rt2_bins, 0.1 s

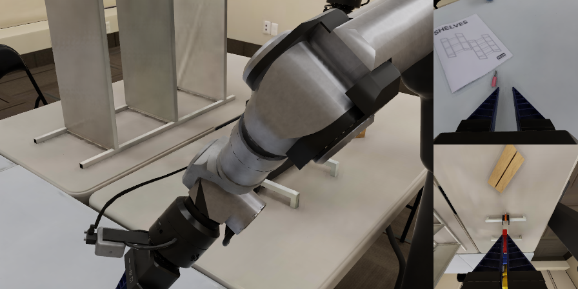R 380 -226 243, 1 21 -98, -100 1 -1, 9. L 299 593 43, 42 56 -72, 80 -60 1, 32. Camera -206 912 640, 58 -68 -45, -76 -65 0

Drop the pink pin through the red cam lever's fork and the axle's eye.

0 128 128 128 128 128 128 255 122 131 128 131 126 124 176
